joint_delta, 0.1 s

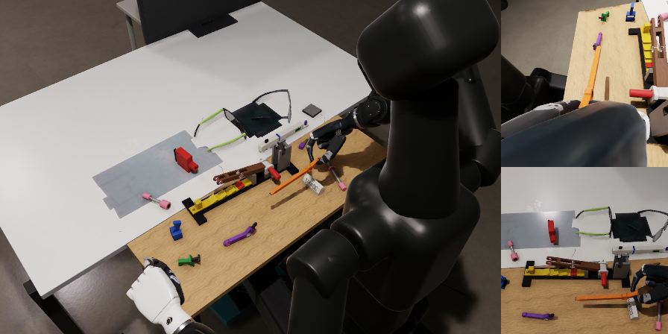R joints -100 -52 127 -38 78 13 -40, 334 -91 127, -23 75 -62, 97 14 -18, 9, tips -30 92 168, -32 128 174, -33 99 117, -52 101 114, -69 103 109. L joints 29 32 35 -36 13 2 -12, 277 396 163, 78 -40 -49, 63 45 64, 15, tips -7 92 172, -7 131 183, 6 98 122, 25 101 123, 44 103 122. Camera -267 552 1054, 55 -39 -74, -58 -81 0

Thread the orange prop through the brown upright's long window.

R384532512581545532599491t500500500m500500500 L500500500500500500500485i500500500
